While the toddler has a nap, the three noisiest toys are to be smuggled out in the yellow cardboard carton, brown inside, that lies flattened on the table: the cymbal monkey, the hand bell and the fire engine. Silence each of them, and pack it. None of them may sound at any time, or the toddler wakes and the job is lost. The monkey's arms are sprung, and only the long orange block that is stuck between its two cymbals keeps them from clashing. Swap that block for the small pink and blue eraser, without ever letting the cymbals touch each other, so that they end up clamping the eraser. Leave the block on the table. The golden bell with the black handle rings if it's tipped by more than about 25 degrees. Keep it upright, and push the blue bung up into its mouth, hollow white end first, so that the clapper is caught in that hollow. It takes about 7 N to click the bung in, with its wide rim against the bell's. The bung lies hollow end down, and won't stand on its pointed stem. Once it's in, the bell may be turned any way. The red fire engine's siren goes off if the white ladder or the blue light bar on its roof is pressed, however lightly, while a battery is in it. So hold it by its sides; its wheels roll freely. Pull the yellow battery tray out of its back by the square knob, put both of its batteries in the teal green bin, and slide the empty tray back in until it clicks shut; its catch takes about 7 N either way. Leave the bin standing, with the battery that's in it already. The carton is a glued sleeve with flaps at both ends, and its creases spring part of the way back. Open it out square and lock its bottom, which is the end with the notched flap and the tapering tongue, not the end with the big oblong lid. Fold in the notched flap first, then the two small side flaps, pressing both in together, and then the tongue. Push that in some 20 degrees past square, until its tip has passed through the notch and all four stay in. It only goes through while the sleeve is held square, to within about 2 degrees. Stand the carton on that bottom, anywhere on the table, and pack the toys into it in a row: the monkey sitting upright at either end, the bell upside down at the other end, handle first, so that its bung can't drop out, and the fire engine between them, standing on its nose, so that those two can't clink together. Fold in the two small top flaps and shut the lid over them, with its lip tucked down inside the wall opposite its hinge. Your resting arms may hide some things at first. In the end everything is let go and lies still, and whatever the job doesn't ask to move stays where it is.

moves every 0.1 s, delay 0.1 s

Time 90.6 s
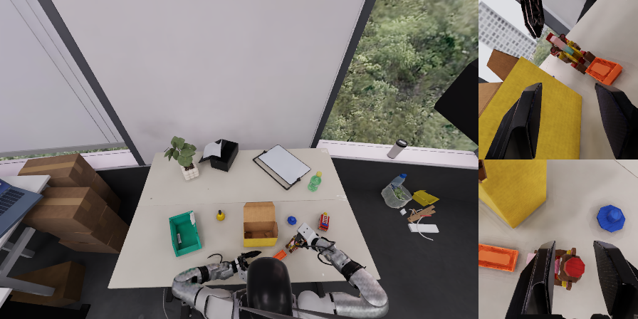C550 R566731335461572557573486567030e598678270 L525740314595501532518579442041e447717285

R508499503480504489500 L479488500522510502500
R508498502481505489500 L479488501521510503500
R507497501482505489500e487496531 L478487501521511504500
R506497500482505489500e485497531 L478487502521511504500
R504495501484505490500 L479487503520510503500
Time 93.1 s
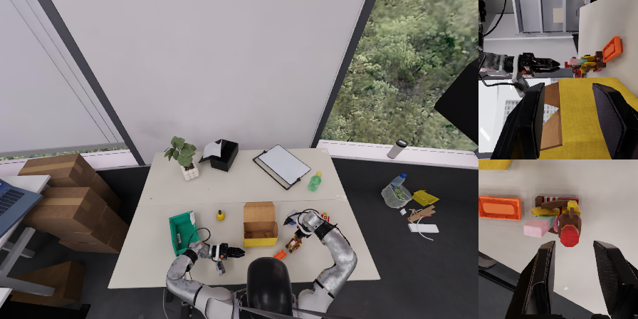C550 R569732334496600505578500562030e583671297 L506731315600502496498600499038e444705288

hold
R500505499
R500510497500501501500
R499510497
R498508497
R498508498
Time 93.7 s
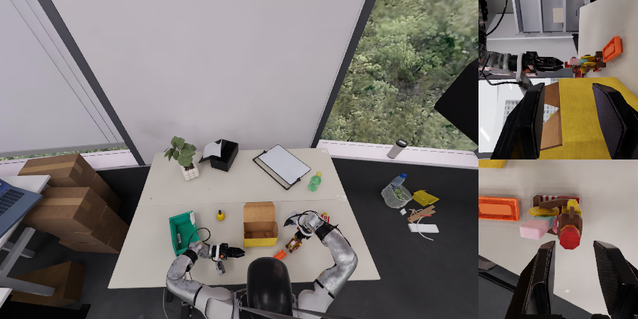C550 R570734333496600505579500561030e583672297 L506731315600502496498600499038e444705288

R498509498
R499509498
R499508499
R498508499
R498505499499500500470
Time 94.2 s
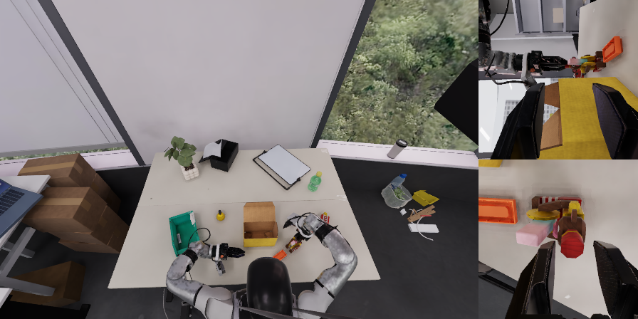C550 R570738333496600505579500561030e584674297 L506731315600502496498600499038e444705288

R498503499499500500470
R499501500500500500484
R499501500500500501484
R499501499500500501484
hold
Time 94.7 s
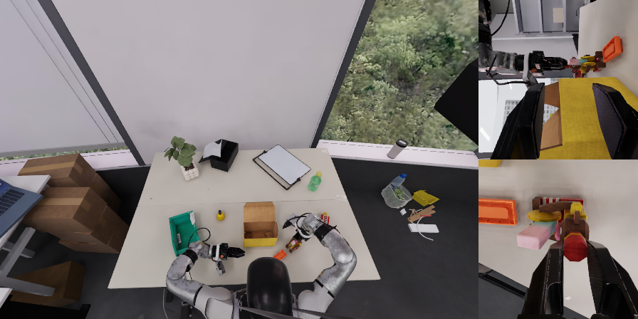C550 R570739332496600504579500561017e584674297 L506731315600502496498600499038e444705288

hold
hold
hold
R499486500
R500471500
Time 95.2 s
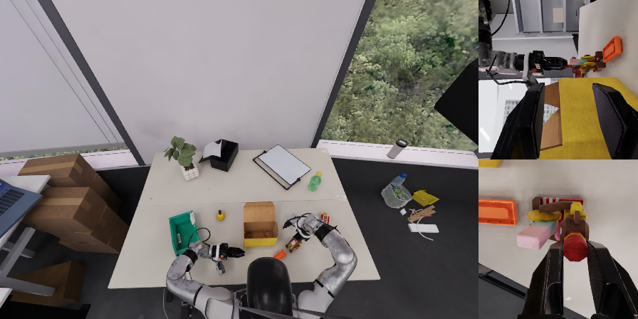C550 R569738332495600505579501561017e584674297 L506731315600502496498600499038e444705288

R496460500502493501490
R494459503506487502490
R489456499507481503490
R486452497507479503490
R483448495508479502490
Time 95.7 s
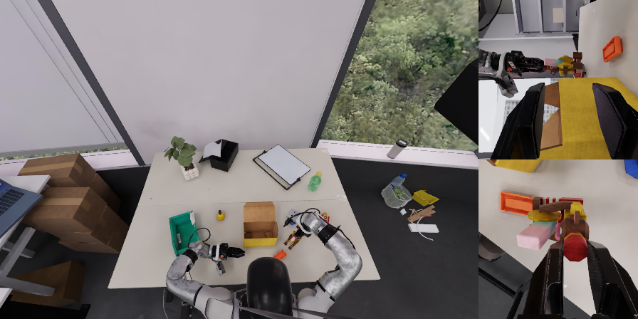C550 R565722332488599508568502573017e583667293 L506731315600502496498600499038e444705288

R482447493507480501490
R479450494507480501490
R477454497508480501490
R472465503507481501490
R468473508507482502490
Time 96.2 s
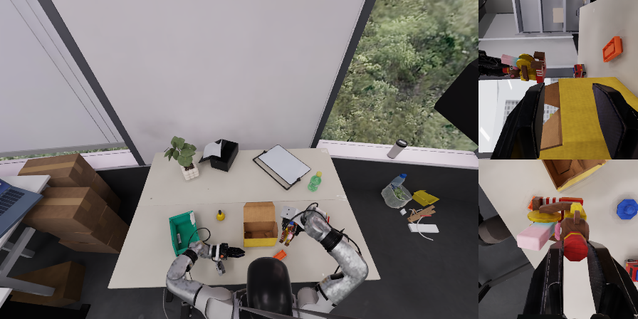C550 R554701329481597512540497591017e581658287 L506731315600502496498600499038e444705288

R476482509506488502490
R475490513505488503490
R471497517504487503490
R473497517504488503490
R477500518504489503490
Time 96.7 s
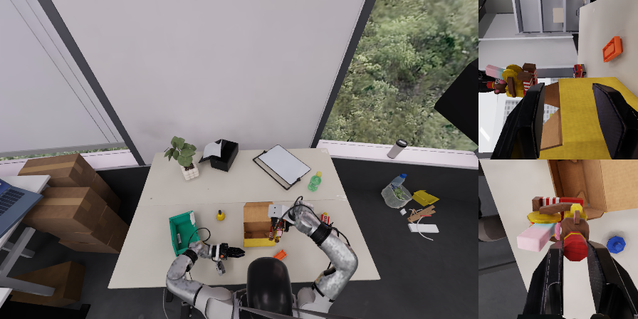C550 R541699333476597509517495598017e574657292 L506731315600502496498600499038e444705288

R482503518502490502490
R484506518502490501490
R487502517503492501490
R492498512503496501490
R494496511502496501490
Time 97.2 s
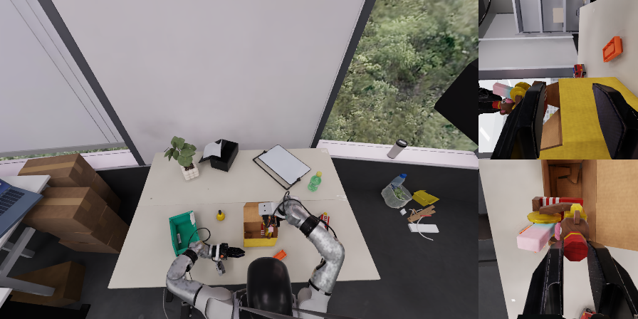C550 R534704339474597504501496600017e568661299 L506731315600502496498600499038e444705288

R495496511501496501490
R495497511501495500490
R497496511501496500490e488499502
R498496510501497500490e488498502
R498496509500498501490
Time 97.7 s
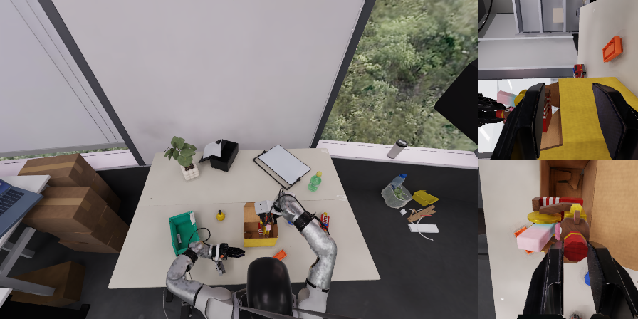C550 R531706342475597499491499600017e564663302 L506731315600502496498600499038e444705288

R498496509500497501490
R499495507
R502493506
R503492505503502500490
R503492504503502500490
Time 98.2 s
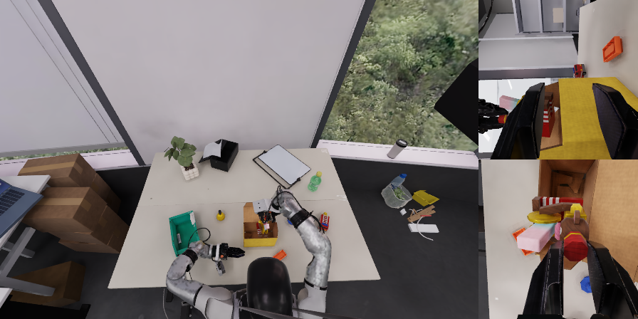C550 R530707343474596495486501599017e561664304 L506731315600502496498600499038e444705288

R503492505503503500490
R502493504502503500490
R502494504502502500490
R501496502
R500497501
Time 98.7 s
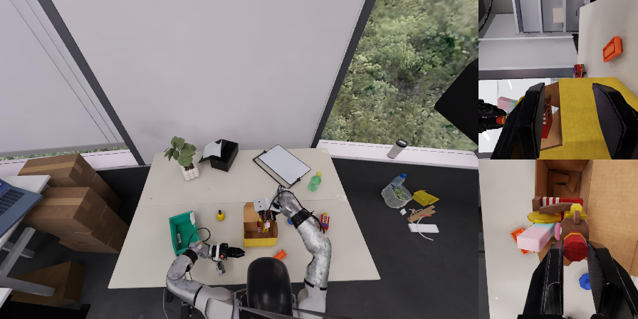C550 R530706344474597497488500599017e561664304 L506731315600502496498600499038e444705288

hold
hold
hold
hold
R505510501500500496490
R510520501501500492490
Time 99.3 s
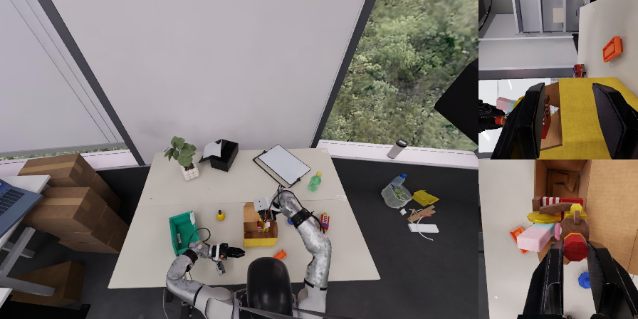C550 R530705344475597498488499599017e561664304 L506731315600502496498600499038e444705288

R513531501500499488490
R514536500500500486490
R512538500500500490490
R510537499500500493490
R507535498499500496490
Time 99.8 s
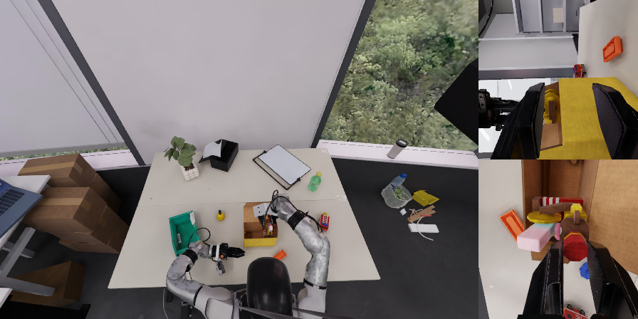C550 R535718345489599498488500599017e561666305 L506731315600502496498600499038e444705288

R505531499500500496490
R503520499
R503518499
R503517499
R503515498
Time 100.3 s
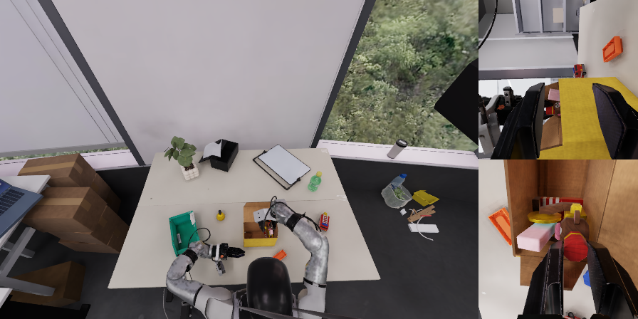C550 R537728345493600499488501599017e562670307 L506731315600502496498600499038e444705288

R502513498
R502512499
R502512499
R501511498
R501511498
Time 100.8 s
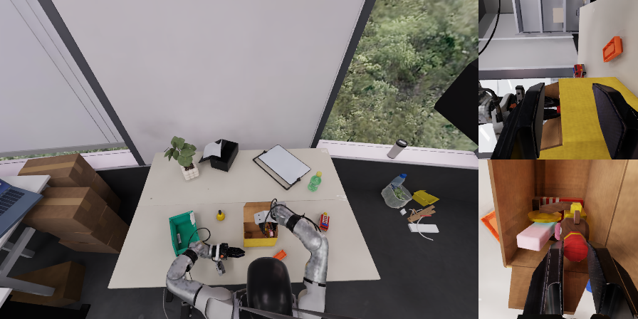C550 R538733345493600499488500599017e562672308 L506731315600502496498600499038e444705288

R500509497
R500508498
R500508498
R500507498
R500504498
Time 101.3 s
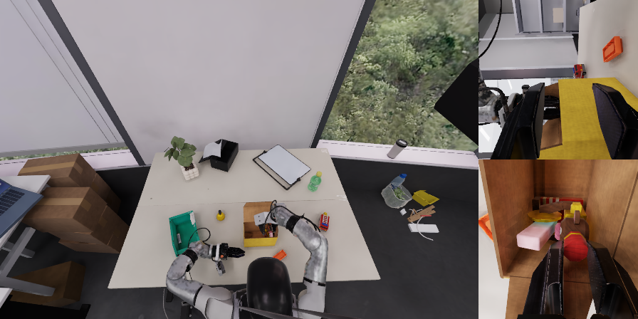C550 R538735345493600499488501599017e563673308 L506731315600502496498600499038e444705288

R500504498
R500504498
R500504498
R500504498
R500504498
R500503498
R500503498
R500503498
R500503498
R500503499
R500503499
R500502499
R500503499
R500503499
R500502499
R500502499499500500507
R500503499
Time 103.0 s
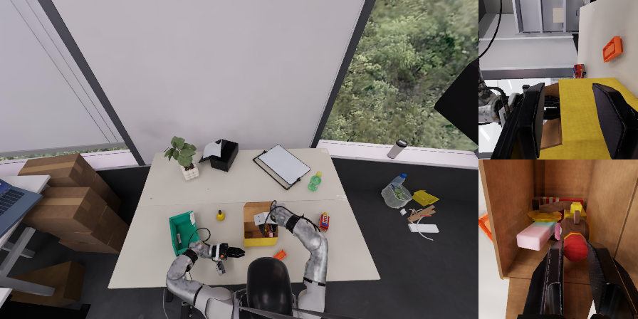C550 R538736345493600499488500599017e563673308 L506731315600502496498600499038e444705288

R500502499
R500502499
R500502498
R500502499499500500514
R500502499499500500510
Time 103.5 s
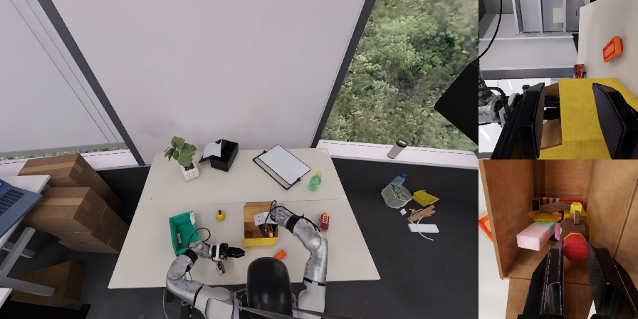C550 R538736345493600499487500599019e563673308 L506731315600502496498600499038e444705288

R501502499499500500505
R501501498
R501501498
R501501499
R501494498
R501486498
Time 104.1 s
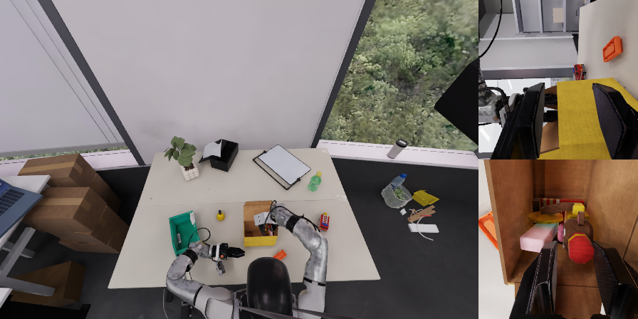C550 R537736345493600499487501599027e563673308 L506731315600502496498600499038e444705288

R500477497
R500469499
R501462495
R501457492
R502464499502509503500
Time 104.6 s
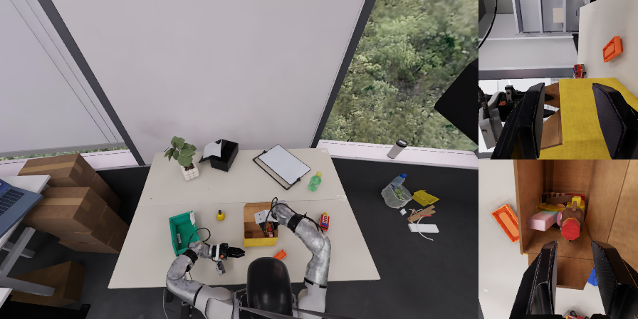C550 R538726343494600498487501599027e563668306 L506731315600502496498600499038e444705288

R502474508502516506500
R504481514503522509508
R506481518505523509508
R506485517505523509508
R507487517506523509500
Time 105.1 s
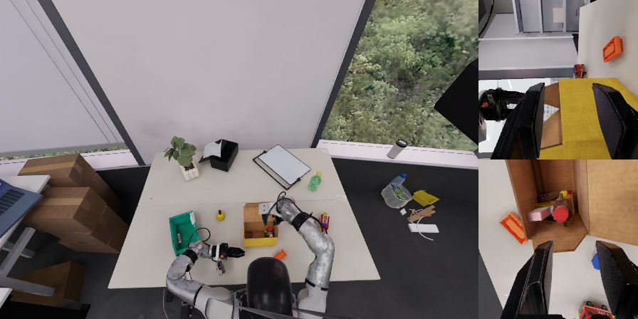C550 R540717346487599503511498599035e564665304 L506731315600502496498600499038e444705288

R508489517506523510506
R508491516506523509505
R507493516506522509506
R506493516507522509500
R507494516508522510506
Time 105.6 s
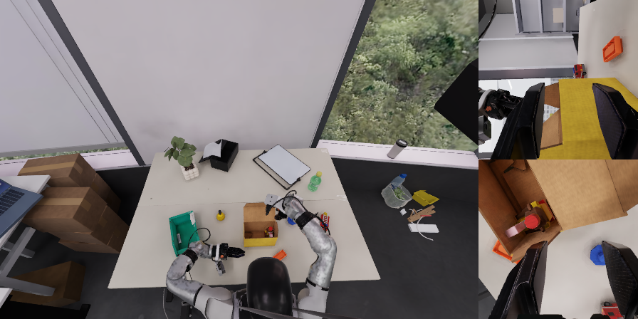C550 R544716353479596517543493590044e567666304 L506731315600502496498600499038e444705288

R507494516508522510505
R508494515507522510507
R508493515507522509500
R512493515507522509506
R514493514507522509500
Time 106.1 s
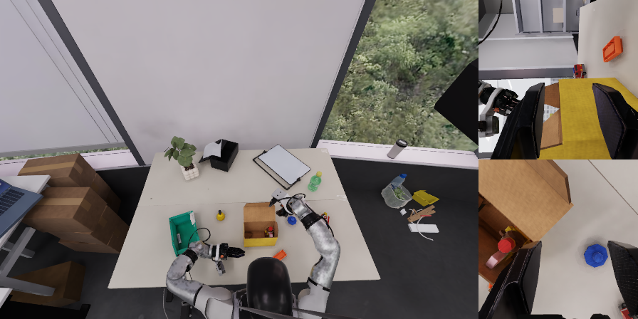C550 R548717359478592533569491572053e570669304 L506731315600502496498600499038e444705288

R518496514506522508506
R520498514506522508500
R526503513506522507506e517517499
R530507512506522507500e519521498
R530507509505520505506
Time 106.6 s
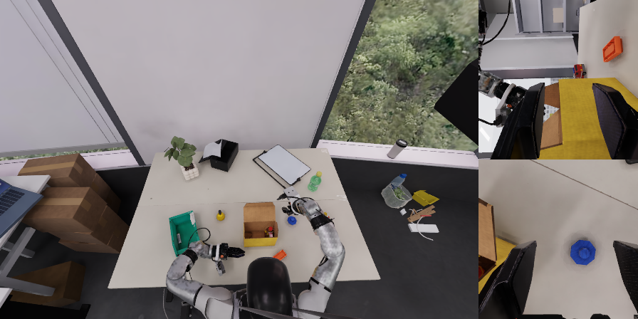C550 R561721364486587547591493540063e577675303 L506731315600502496498600499038e444705288

R529504508506517504500
R526504506505514504500
R526506503505513504500
R526507501504512503500e515517491
R529509499504513503500e516520490
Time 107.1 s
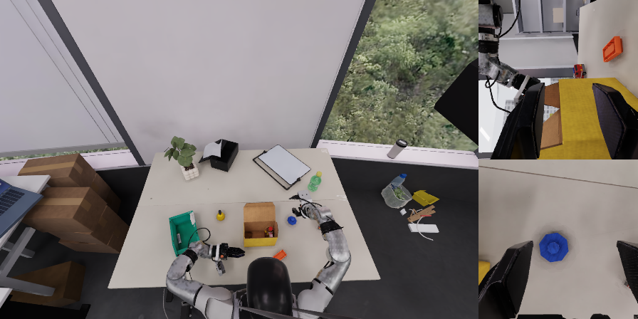C550 R576729364497585552599495514068e584682300 L506731315600502496498600499038e444705288

R519500502504508502500
R520496501506509501500
R525502498506511501500
R530509494505513502500
R516501499505508503500
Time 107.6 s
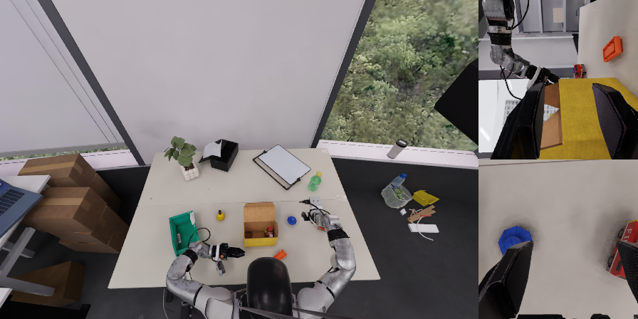C550 R589736361507584553600495495068e590689295 L506731315600502496498600499038e444705288

R517500497505509503500e509512490
R520502493504511502500e510515487
R524502492505512502500
R516492499506508501500
R512493499506507501500
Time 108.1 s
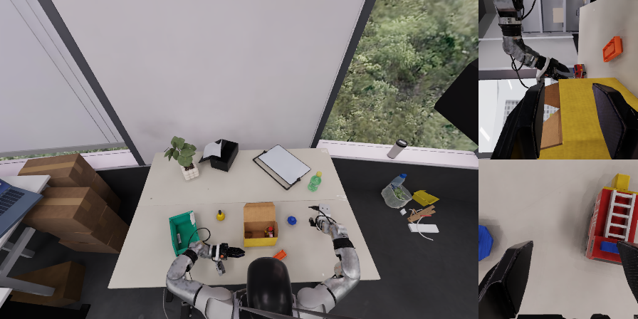C550 R600743356515584552598496478068e594695290 L506731315600502496498600499038e444705288

R509494497504507502500
R509496496504507502500e505509491
R506494498504505502500e503510493
R506492499504504501500
R506488502505503500500
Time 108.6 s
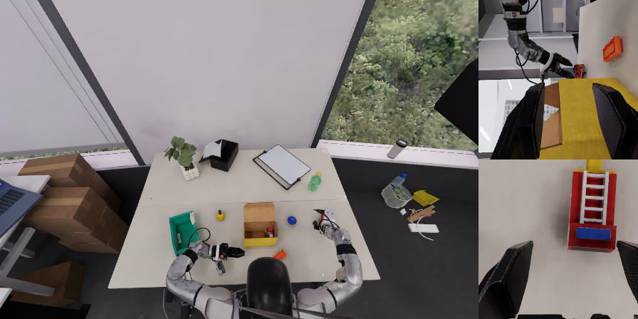C550 R604746352519584551595499467068e596699286 L506731315600502496498600499038e444705288

R504492500504502500500
R505492500504503500500
R504492500504503501500e501508496
R502491502503502501500e500508498
R503488504503501500500
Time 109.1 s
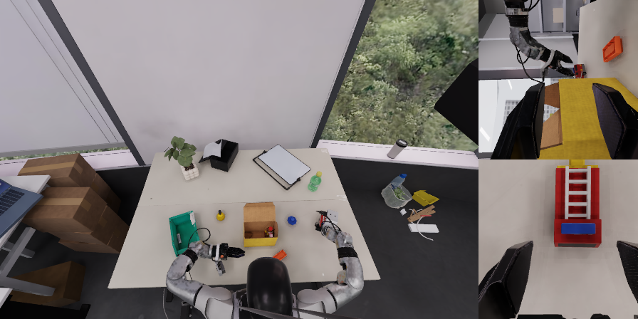C550 R606747350521583551593499463068e596700284 L506731315600502496498600499038e444705288

R504487504503500499500
R501491503
R500491504503499500500
R500491504
R500493503
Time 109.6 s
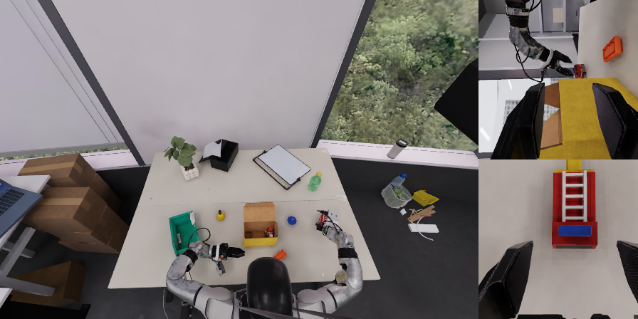C550 R607745350522583552592500462068e596702284 L506731315600502496498600499038e444705288

R499495502
R499497501
R500498501
hold
hold
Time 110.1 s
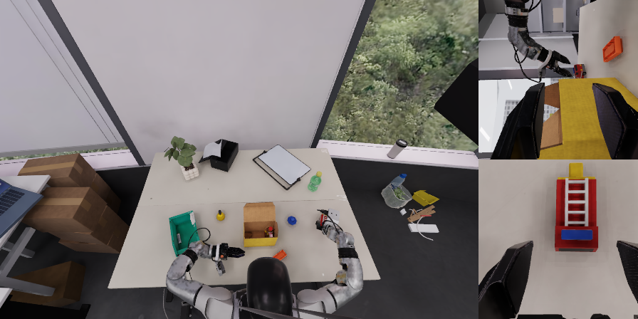C550 R606744351521582554593500463068e596701284 L506731315600502496498600499038e444705288

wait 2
R504508504500502500500
R507516509
R507514508
R507514507499501499493
R505514507499501499493
